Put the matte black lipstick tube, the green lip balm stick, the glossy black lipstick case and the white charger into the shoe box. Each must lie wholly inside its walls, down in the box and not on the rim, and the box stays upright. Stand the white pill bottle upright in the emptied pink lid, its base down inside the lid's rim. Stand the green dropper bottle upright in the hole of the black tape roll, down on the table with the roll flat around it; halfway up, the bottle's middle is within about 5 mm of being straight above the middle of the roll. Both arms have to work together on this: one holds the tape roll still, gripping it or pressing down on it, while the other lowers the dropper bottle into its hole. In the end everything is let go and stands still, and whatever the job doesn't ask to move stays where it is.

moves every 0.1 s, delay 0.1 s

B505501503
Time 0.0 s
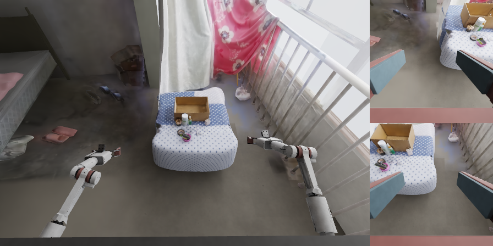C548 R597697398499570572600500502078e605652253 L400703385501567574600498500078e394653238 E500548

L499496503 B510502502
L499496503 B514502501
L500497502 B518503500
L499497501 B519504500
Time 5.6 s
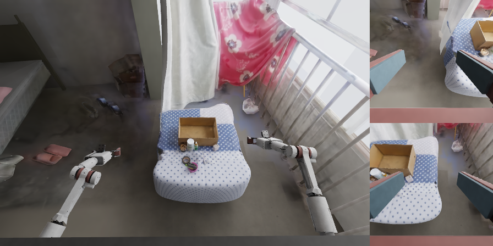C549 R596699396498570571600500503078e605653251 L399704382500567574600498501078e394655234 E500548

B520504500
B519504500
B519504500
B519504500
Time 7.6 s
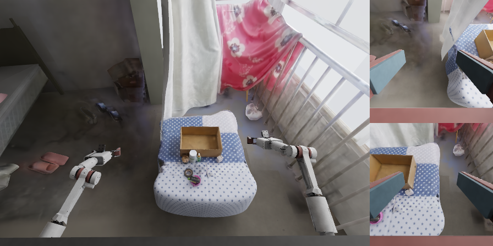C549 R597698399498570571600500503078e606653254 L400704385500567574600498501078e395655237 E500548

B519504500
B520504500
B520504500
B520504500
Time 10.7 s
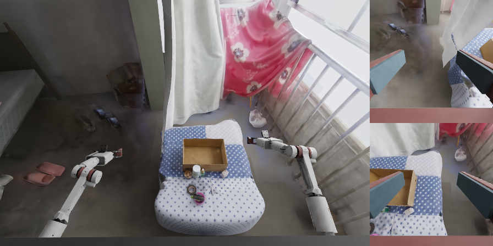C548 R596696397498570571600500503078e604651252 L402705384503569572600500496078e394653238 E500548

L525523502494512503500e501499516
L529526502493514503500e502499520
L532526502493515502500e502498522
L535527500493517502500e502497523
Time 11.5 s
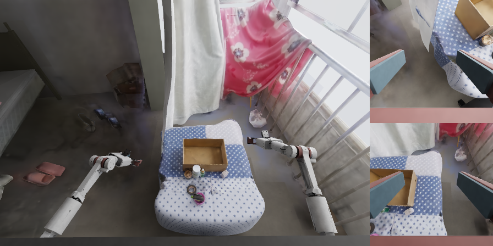C548 R596696397498570571600500503078e604651252 L429727383528583549586502449078e395651256 E500548

L539518492495523500500e503492530
L538515491496523499500e503491530
L536511491497523498500e502490530
L535507489498523497500e502489529
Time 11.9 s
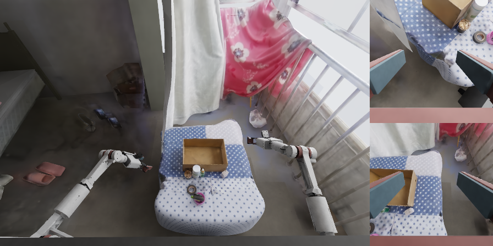C548 R596696397498570571600500503078e604651252 L445735378542585531563497422078e396647269 E500548

L532503490499522496500e503488528
L529501490499521496500e503488527
L527497491500519495500e502487527
L524494492501518495500e502487524
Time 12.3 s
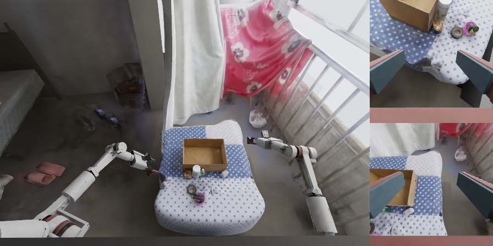C548 R596696397498570571600500503078e604651252 L459737373555582513534493406078e397642280 E500548

L521493492502517494500e502487522
L519491494503515494500e502487521
L515490495502513495500e502488519
L513490496502512495500e502488518
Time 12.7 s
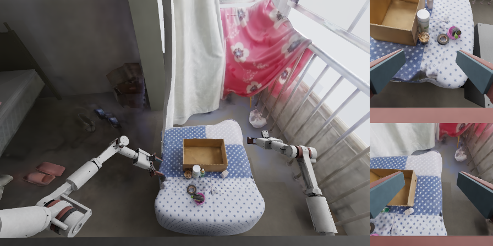C548 R596696397498570571600500503078e604651252 L468734370564577501509494401078e398637289 E500548

L511490498503510495500e502489515
L508491499502507495500e501492511
L507492499502506496500e501493509
L505494500502504498500e500495507
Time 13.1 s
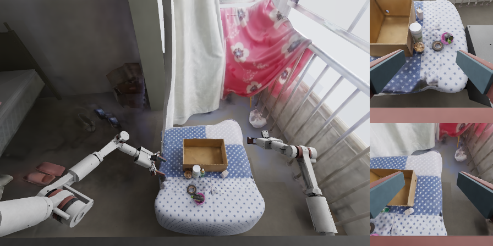C548 R596696397498570571600500503078e604651252 L472730368569572495495498400078e399633295 E500548

L503497500501502499500e500497504
Le501498502
hold
hold
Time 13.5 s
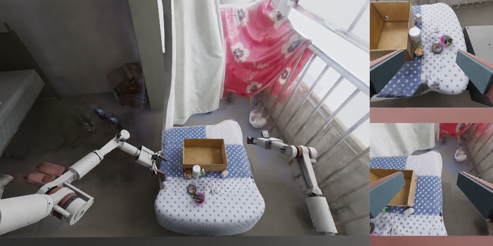C548 R596696397498570571600500503078e604651252 L473729368570571494492499400078e399632297 E500548

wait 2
R496502498500498500500e501500499
R485510493498494499500e503500496
R471521485497488497500e505501493
R459530476496482496500e507501489
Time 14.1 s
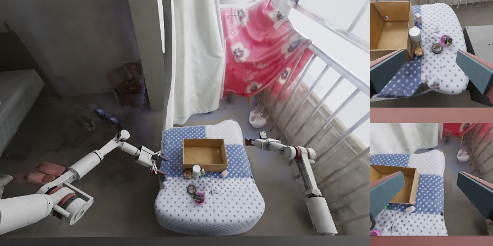C548 R591699395494571570600498510078e605651251 L473729368570571494492499400078e399632297 E500548

R451539465495478496500e509501486
R446544456495476496500e511501484
R445548446494474497500e512500483
R447549439494473497500e513500482
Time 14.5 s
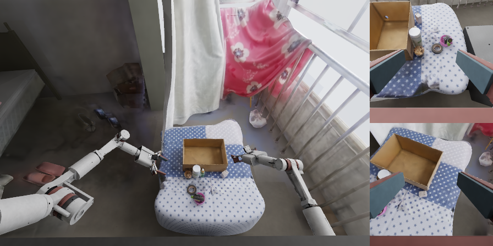C548 R569715379476576560590495543078e609651245 L473729368570571494492499400078e399632297 E500548

R452548434495474498500e513499482
R457545431495476499500e513499482
R465541432495478499500e512498484
R472534438496481500500e511498486
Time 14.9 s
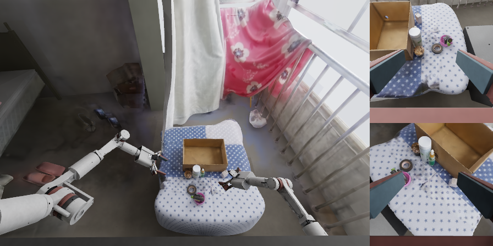C548 R549734352458581542568497574078e614651238 L473729368570571494492499400078e399632297 E500548

R479528446497485500500e510498488
R486520458498489500500e507498491
R493512475498493500500e504499495
R498505491e501500499
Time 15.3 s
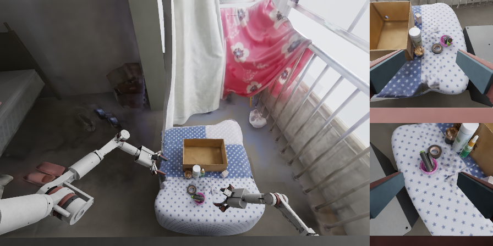C548 R541744332451582529551500586078e618650233 L473729368570571494492499400078e399632297 E500548

hold
hold
hold
hold
R501500501500501500473 L500503504
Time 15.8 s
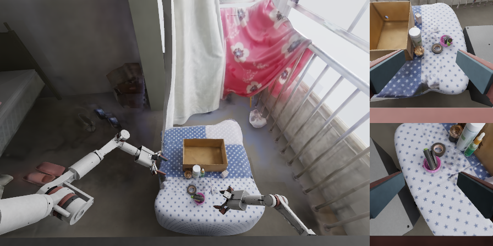C548 R541745330450582528550501587078e618650233 L473729368570571494492499400078e400632298 E500548

R502501502500502500473 L501507509
R501501502500503500480 L502507512
R501502503 L502506513
R501501502500502500500 L502507513e522470536
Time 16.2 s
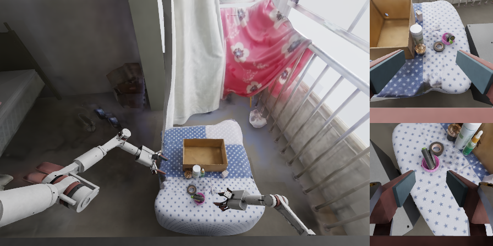C548 R541746331451582529552501585050e618651233 L473733371570571493491499400078e404626304 E500548

R502501503500503500500 L504504514e510495521
R501503504500503500500 L501510512e505510512
R501504502 L502509509
R502503504500503500500 L501509510
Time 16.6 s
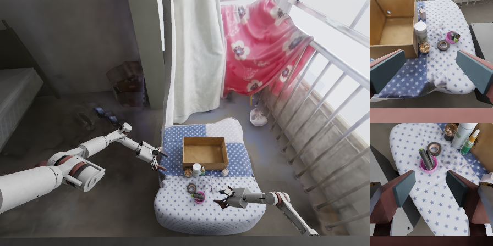C549 R542744332452582530554501584050e620655232 L474733375570571494493499400078e410620311 E500548

R503503506500505500500 L500510511
R503504506500505500500 L500511511
R503504506500504500500 L500511511
R503503506500504500500 L500512511
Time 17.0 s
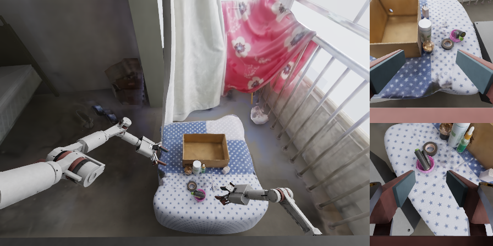C548 R542733333454582533560501580050e619652230 L473725379570571494492499400078e408615314 E500548

R503504506500505500500 L500512511
R503504506500505500500 L500511511
R502503505500503500500 L500509509
R502503505500503500500 L501509510
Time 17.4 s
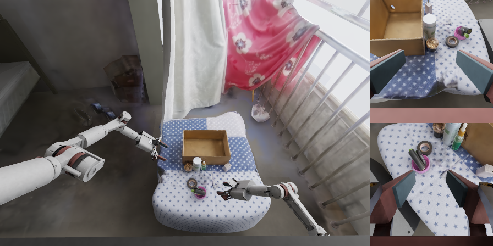C549 R546726334456583535564502577050e622654228 L475721382570571495493500400078e411614315 E500548

R503503506500505500500 L501509511
R503504507500505500500 L501510512
R502504507500505500500 L502510512
R502503507500505500500 L502510512
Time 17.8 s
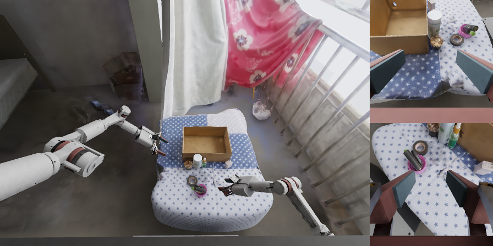C549 R542715340459583537570502572050e615651231 L471712390570571494492500400078e406607322 E500548

R502503506501504500500 L502511512
R503503507501505500500 L501511512
R502503505500504500500e496531506 L501509510
R501503506500504500500e496531508 L501509511
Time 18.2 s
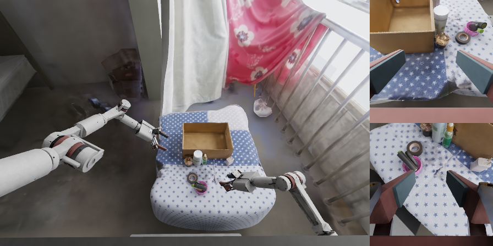C548 R551707341462583540574502568050e622653232 L479707394570571496493500400078e414605322 E500548

R503503508500505500500 L500511512
R503503508500505500500 L500511510500500500500
R501502505 L500507507498502499500
R501502505500503500500 L500508508
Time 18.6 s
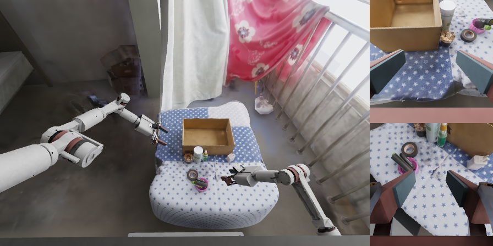C548 R549698343465584542578502563050e616653235 L476700397570571495493500400078e411601324 E500548

R502502507500504500500 L500511512
R502502508500504500500 L500511511501500500500
R501502505 L500507508498502499500
R501502505501503501500 L500508508
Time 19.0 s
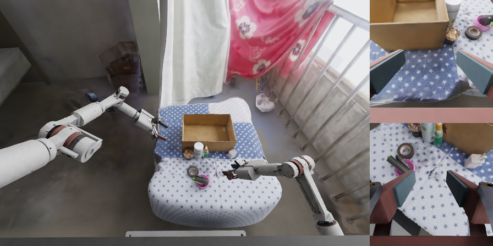C549 R549689345467584543581502559050e614655240 L476694400570571496493501400078e410599326 E500548

R502502506501504501500 L500508509
R504504508500506500500e490529516 L501504504
R505505512500509500500e488519512 L500500500
R505505514500510500500 L500498499
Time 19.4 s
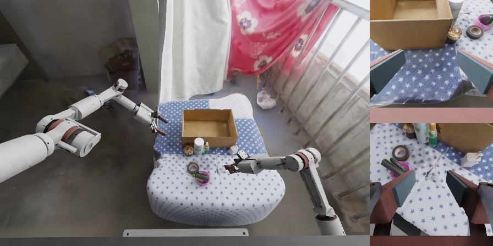C548 R547675348470584545585502553050e609649245 L473680401571571494492499400078e408588326 E500548

R504503510499508500500 L500498499
R504503510499508500500e491488496 L500497498
R505504512500510500500e489488495 L500495497
R505503511499510500500e488492499 L500492497
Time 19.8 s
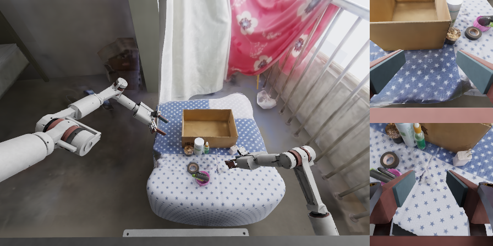C548 R550676354477584548591502541050e605649246 L473679401571570493492498400078e407588326 E500548

R503502508499507500500 L501494498
R503502508500507500500 L500495494e471548478
R504503509500508500500 L499494488e465557472
R504504510500508500500 L496501481e473541475
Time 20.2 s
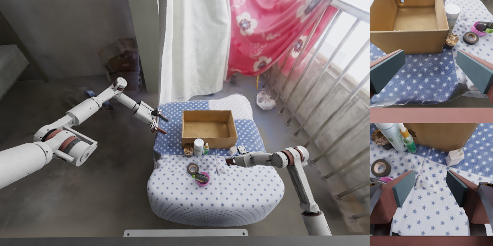C548 R554681353484585550596502528050e601651241 L477679397571570492491498400078e404598321 E500548

R504504509499507500500 L498497485
R503503508499506500500 L499497489
R504503509500508500500 L499500494
R505504512500510500500
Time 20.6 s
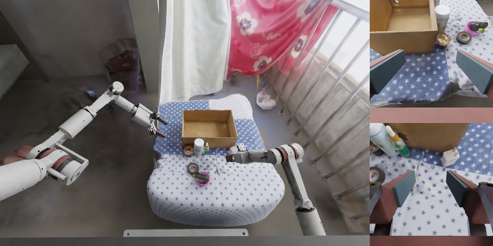C548 R556682357489585551598501518050e597651244 L476677391571570492490499400078e397609314 E500548

R505505512499510500500
R504503510499507500500
R504503510500508500500
R505504512500510500500
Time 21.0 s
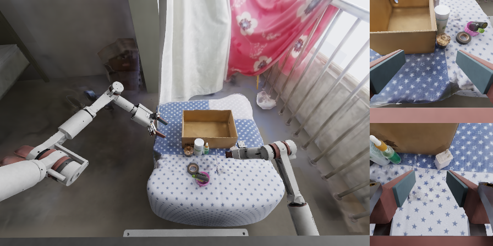C548 R559684361497586551600501505050e592651247 L476677391571570492490499400078e396609314 E500548

R504504511499509500500
R504503510500508500500
R503503509500507500500
R503504508499507500500
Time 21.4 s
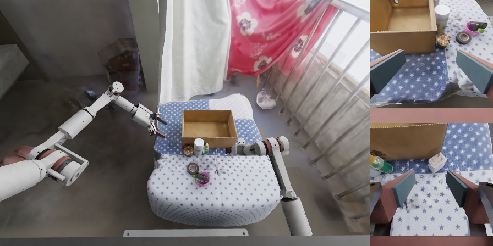C548 R561685365504586550600501492050e588650250 L476677391571570492490499400078e396609314 E500548

R503503508500506500500
R502503507500505500500
R503503506499505500500
R503502506500505500500
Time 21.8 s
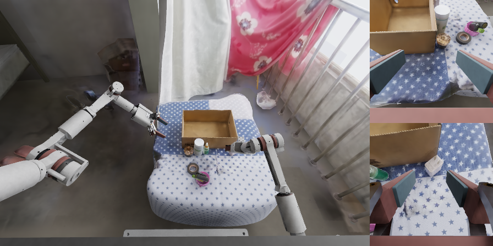C548 R562687368508587549599500483050e585649253 L476677391571570492490499400078e396609314 E500548

R501501504500503500500
R500503502
R501503503
R502504503
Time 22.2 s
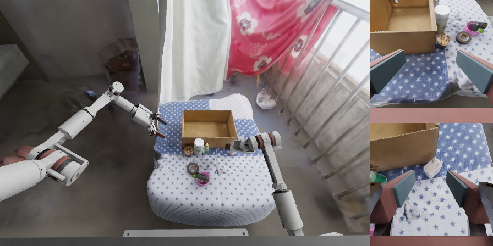C548 R563688370510587549598500480050e584649254 L476677391571570492490499400078e396609314 E500548

R502504503
R501504502500501500500
R502505503
R501504503
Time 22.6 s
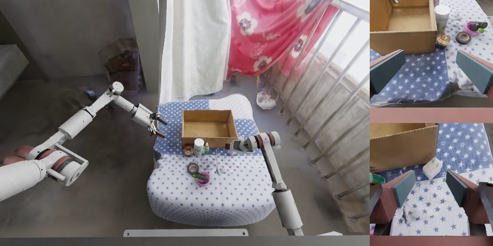C548 R563689371510587548598500480050e584649255 L476677391571570492490499400078e396609314 E500548

R501504503
R502504503
R502504503
R502504503500501500500
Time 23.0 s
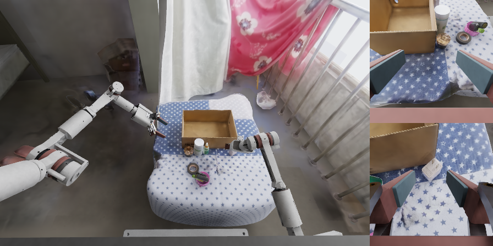C548 R564691372510587548598500479050e584649255 L476677391571570492490499400078e396609314 E500548

R501503501
hold
hold
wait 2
R501500501500497500516
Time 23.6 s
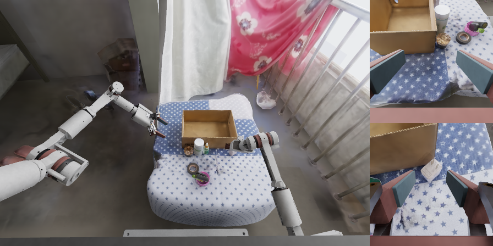C548 R564691372511587548598500479050e585649256 L476677391571570492490499400078e396609314 E500548

R501500501499493500516
R503501501497489499511
R504501502496486499500
R505500503496485499500
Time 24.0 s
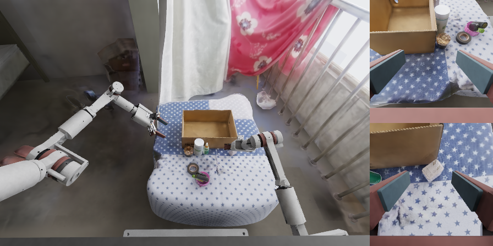C548 R564691373505588547600499492065e588648257 L476677391571570492490499400078e396609314 E500548

R505500503497485499500
R505500503497485500500
R505500502496484500500
R505500502496484499500
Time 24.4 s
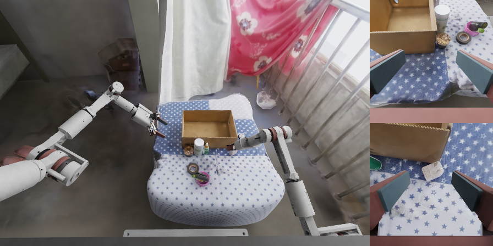C548 R565692374494591542599499516065e596647262 L476677391571570492490499400078e396609314 E500548

R504501503496485499500
R504501503496486499500
R504500502497486499500
R503500502498489499500
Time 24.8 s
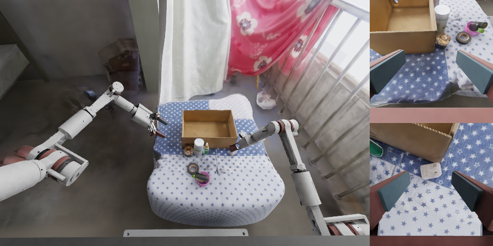C548 R567692374486593534593500538065e602645267 L476677391571570492490499400078e396609314 E500548

R503500502498493500500
R502500501499496500500
hold
hold
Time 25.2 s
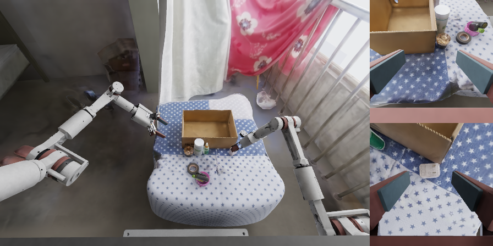C548 R567691375484594531589500546065e604643270 L476677391571570492490499400078e396609314 E500548

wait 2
R496511503500498500500
R493522506499497500500
R495522505
R496518504
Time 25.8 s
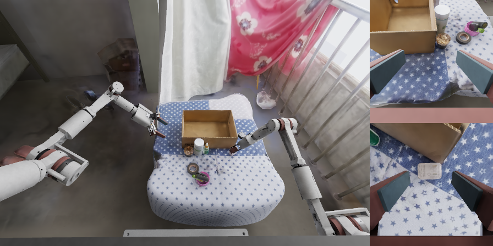C548 R567697376483594529588500548065e603643271 L476677391571570492490499400078e396609314 E500548

R497516504
R497516504
R498509502500499500495
R499503500500499500495
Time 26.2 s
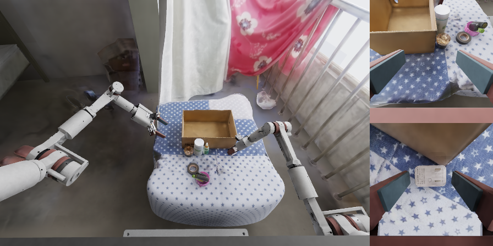C548 R565703378483594529587501549065e602643271 L476677391571570492490499400078e396609314 E500548

R500501500500500500490
R500501500500500500490
R500500501500500500490
R500500500500500500490
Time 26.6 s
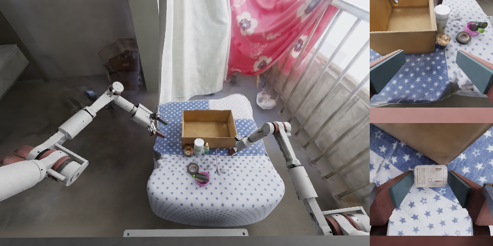C548 R565704378483594529587501549053e602643271 L476677391571570492490499400078e396609314 E500548

R500501500500500500490
R500501500500500500490
R500500500500500500490
R500500500500500500494
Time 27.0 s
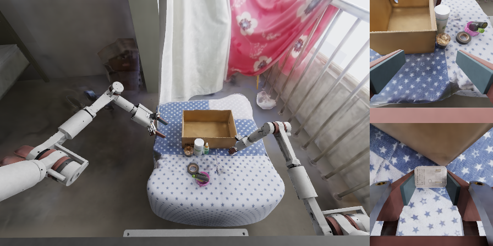C548 R565704378483594529587501549041e602643271 L476677391571570492490499400078e396609314 E500548

R500501500500500500495
R500501500500500500495
R501489500500500500505
R501478500
R500475502
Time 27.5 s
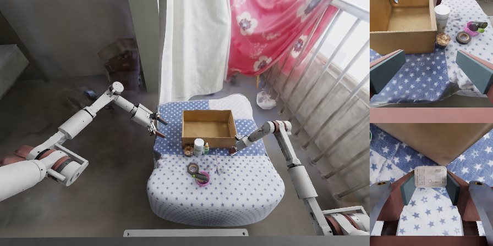C548 R565701377483594529587500550040e602643272 L476677391571570492490499400078e396609314 E500548

R501477502
R501487501
R500497501
hold
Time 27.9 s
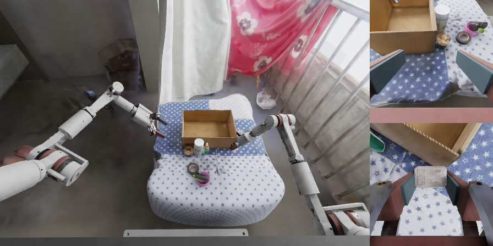C548 R565694378483594529587500550040e603642274 L476677391571570492490499400078e396609314 E500548

hold
R500486500500502500500
R499472500
R498457502501504500500
R498450502501506500500
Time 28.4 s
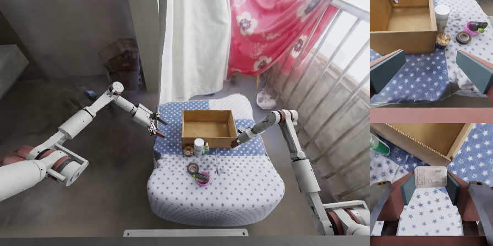C548 R565686378484594529588500547040e602640277 L476677391571570492490499400078e396609314 E500548

R486453510501506500500
R476459517501506500500
R470475520501505501500
R469490520501503500500
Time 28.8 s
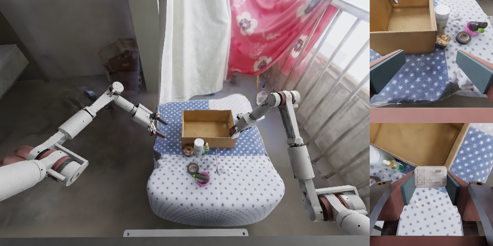C548 R559668382487594531592500538040e596635286 L476677391571570492490499400078e396609314 E500548

R469496519500503500500
R481497512
R480500511500502500500
R474503516500503500500
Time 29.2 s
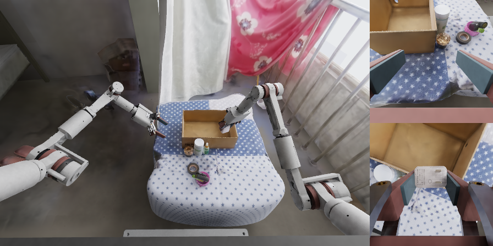C548 R549666389488594532594500534040e588631292 L476677391571570492490499400078e396609314 E500548

R468503518500503500500
R471509518500503500500
R472515517500503500500
R473517515500504500500
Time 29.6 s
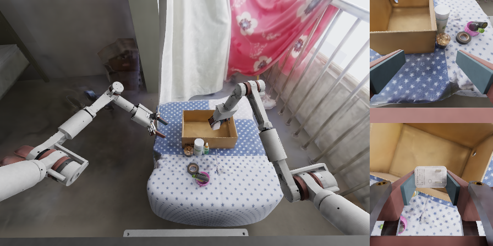C548 R538670396490594532596500529040e580627296 L476677391571570492490499400078e396609314 E500548

R476521513500504500500
R479526511500503500500
R481528510500503500500
R482529510499503500500
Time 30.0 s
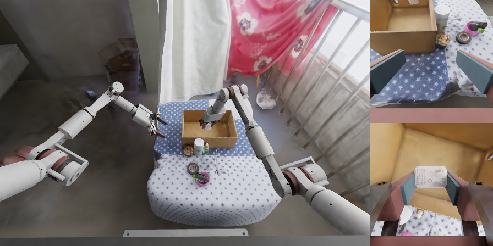C548 R528679402492594533597500523040e572623299 L476677391571570492490499400078e396609314 E500548

R483530510499503500500
R483529509500503500500
R485528508500503500500
R486528507500503500500
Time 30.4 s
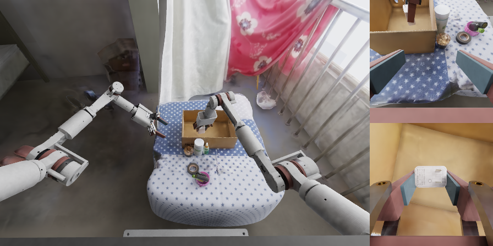C548 R522692406493594533598500518040e567619301 L476677391571570492490499400078e396609314 E500548

R492525504
R496521500
R499511500
R500503500
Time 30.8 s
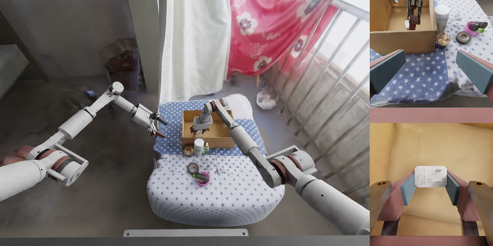C548 R519702407494594533599500516040e564615303 L476677391571570492490499400078e396609314 E500548

R500500500500500500515
R500501500500500500515
R500500500500500500512
hold
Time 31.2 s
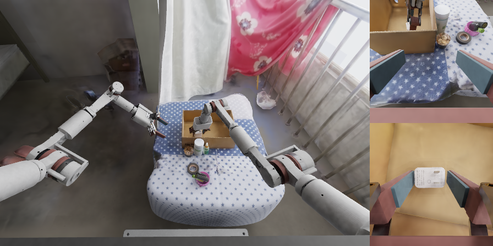C548 R519702408494594533599500516053e563615303 L476677391571570492490499400078e396609314 E500548

hold
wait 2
R501489498
R503478496
R502471495502497499500e512511495
